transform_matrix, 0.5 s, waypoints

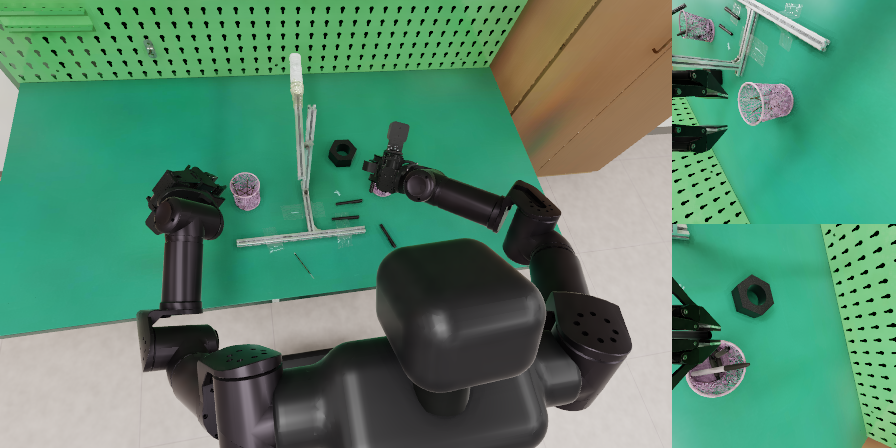R 624 -155 172, 64 -12 -76, -27 -96 -7, 10. L 574 318 205, 49 -37 -79, 75 65 16, 29. Camera 7 184 1154, 40 -17 -90, -15 -98 11
right matrix: 0.719 -0.272 0.640 0.624 -0.253 -0.959 -0.123 -0.155 0.647 -0.073 -0.759 0.172; gripper: 0.010
left matrix: -0.449 0.746 0.491 0.574 0.665 0.646 -0.374 0.318 -0.596 0.159 -0.787 0.205; gripper: 0.029

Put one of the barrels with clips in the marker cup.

right matrix: 0.510 -0.216 0.833 0.706 -0.124 -0.976 -0.178 -0.219 0.851 -0.013 -0.524 0.207; gripper: 0.000
left matrix: -0.448 0.747 0.491 0.574 0.665 0.646 -0.375 0.318 -0.597 0.159 -0.786 0.205; gripper: 0.030
